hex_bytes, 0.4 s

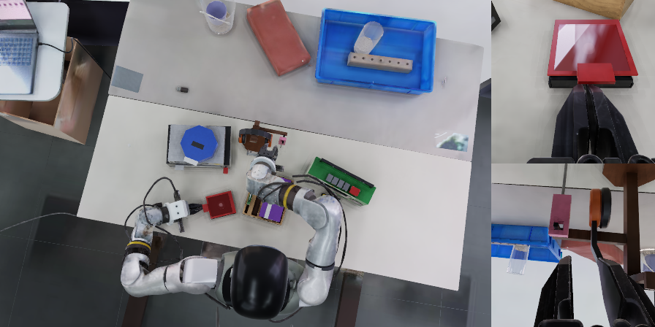R 74 1178 245, 25 69 68, -97 11 23, 18. L -133 1311 81, 88 43 21, 24 -1 -97, 0. Camera 1333, 0 99 16, 100 0 0

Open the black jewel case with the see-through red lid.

7696F67CA7EA7F6827C4C97A8087C2805805803FFF
